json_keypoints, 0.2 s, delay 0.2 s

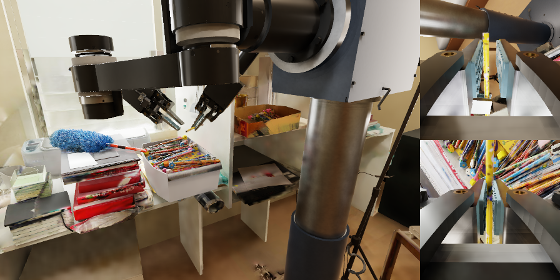R 379 185 297, 46 37 -81, -64 -49 -59, 5. L 355 271 320, -67 -46 -58, 37 48 -80, 12. Camera -302 599 517, 78 -54 -33, -57 -82 0
{"right": {"points": [324.1, 140.0, 393.4, 387.2, 190.9, 304.1, 371.0, 178.6, 289.2]}, "left": {"points": [434.8, 326.2, 389.8, 360.6, 278.3, 306.9, 348.7, 262.8, 332.9]}}

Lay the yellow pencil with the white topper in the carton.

{"right": {"points": [319.1, 136.1, 416.6, 381.1, 185.7, 326.0, 367.4, 175.2, 313.4]}, "left": {"points": [432.5, 343.8, 405.5, 358.5, 296.9, 321.9, 346.3, 281.1, 348.0]}}
